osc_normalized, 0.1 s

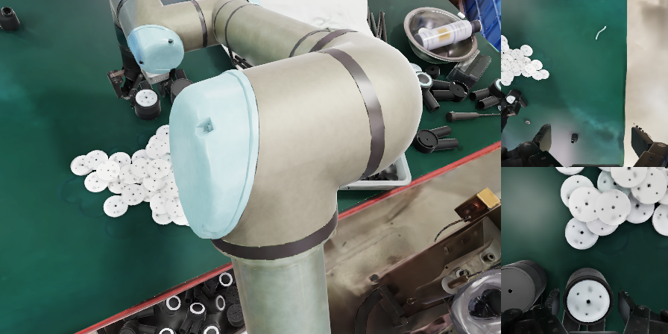R 681 -30 56, 0 0 -100, -28 96 0, 66. L 372 322 447, 51 0 -86, -2 100 -1, 87. Camera 82 7 781, 44 -26 -86, -28 -95 14

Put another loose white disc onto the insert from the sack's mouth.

[-0.042, -0.034, 0.027, 0.000, 0.000, -0.103, -0.51, 0.000, 0.000, 0.000, 0.000, 0.000, 0.000, -0.99]
